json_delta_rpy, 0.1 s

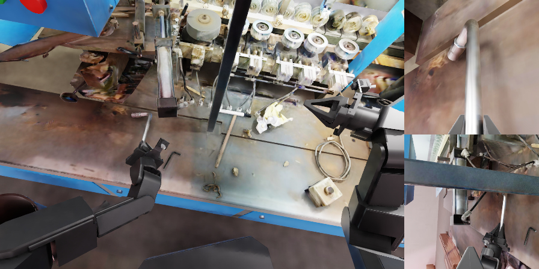R 474 -266 350, 65 70 -28, -4 -33 -94, 0. L 551 168 63, 90 5 -43, -27 -71 -65, 14. Camera 230 88 766, 42 -16 -89, -18 -98 9

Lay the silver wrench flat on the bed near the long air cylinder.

{"left": {"position": {"x": 0.1, "y": 0.3, "z": -0.4}, "grip": 0.00}}
